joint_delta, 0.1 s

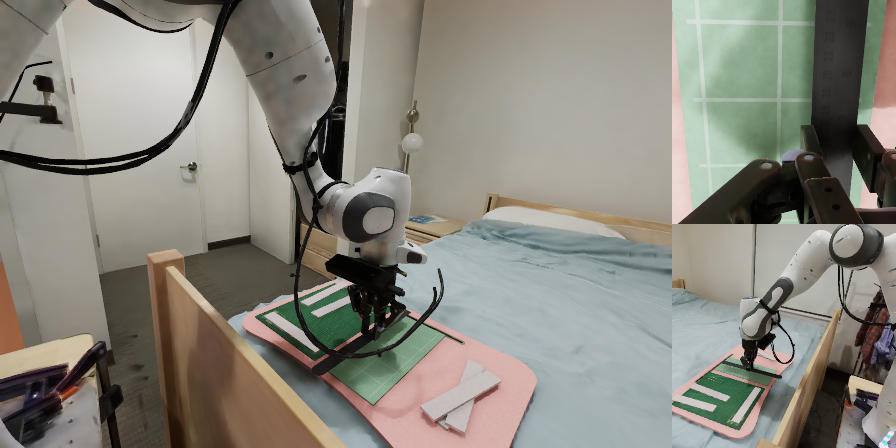R joints -12 33 6 -115 -6 147 -8, 598 -59 76, -1 1 -100, -13 99 1, 26. Camera 156 -421 458, 64 72 -26, 76 -65 7

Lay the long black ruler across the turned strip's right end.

R544399506350495555570474
